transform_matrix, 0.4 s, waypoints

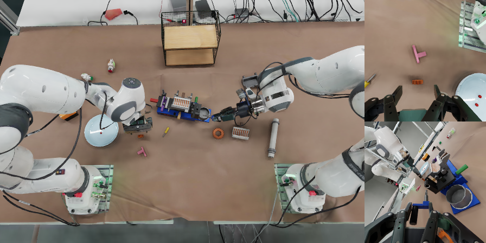R 287 -114 122, -17 93 -32, 63 -15 -76, 40. L 240 278 61, -27 11 -96, -18 97 17, 70. Camera -57 34 1055, 33 2 -94, -1 -100 -2
right matrix: 0.758 0.631 -0.165 0.287 0.328 -0.149 0.933 -0.114 0.564 -0.761 -0.320 0.122; gripper: 0.040
left matrix: -0.945 -0.180 -0.274 0.240 -0.218 0.969 0.113 0.278 0.245 0.166 -0.955 0.061; gripper: 0.070

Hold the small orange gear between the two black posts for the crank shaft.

right matrix: 0.763 0.624 -0.169 0.288 0.329 -0.149 0.933 -0.114 0.557 -0.767 -0.319 0.122; gripper: 0.000
left matrix: -0.944 -0.180 -0.278 0.237 -0.218 0.969 0.112 0.277 0.249 0.166 -0.954 0.045
